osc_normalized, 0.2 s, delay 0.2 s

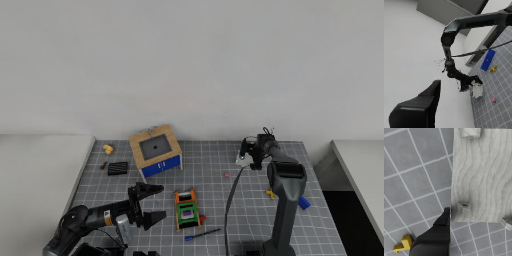R 442 -344 62, 10 -7 -99, 95 -30 12, 84. L 124 67 365, 27 -96 -7, -38 -4 -92, 99. Camera -78 -27 965, 63 1 -78, 1 -100 0

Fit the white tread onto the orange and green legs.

[0.063, 0.101, 0.166, -0.039, -0.199, 0.060, 0.13, 0.000, 0.000, 0.000, 0.000, 0.000, 0.000, -0.99]
